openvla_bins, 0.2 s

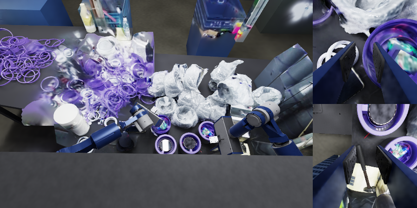R 276 204 728, -12 51 85, -4 -86 51, 31. L -14 80 891, 23 18 96, 79 54 -29, 27. Base. Head 0 60. Camera 876, 3 -51 -86

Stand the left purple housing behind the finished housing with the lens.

128 128 128 128 128 128 92 127 126 124 127 128 126 76 128 128 128 128 128
